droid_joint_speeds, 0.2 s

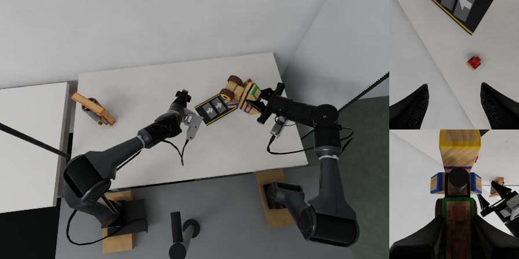R joints -19 65 -53 61 64 84, 301 -221 271, 61 65 -45, -78 60 -19, 31. L joints -54 99 -72 49 36 37, 361 25 169, 70 -14 -71, -59 46 -67, 69. Camera -46 -5 908, 37 -2 -93, -9 -100 -2

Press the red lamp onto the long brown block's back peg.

[0.00, 0.00, 0.00, 0.00, 0.00, 0.00, 1.00, 0.01, 0.04, -0.04, 0.01, 0.05, -0.17, 0.26]
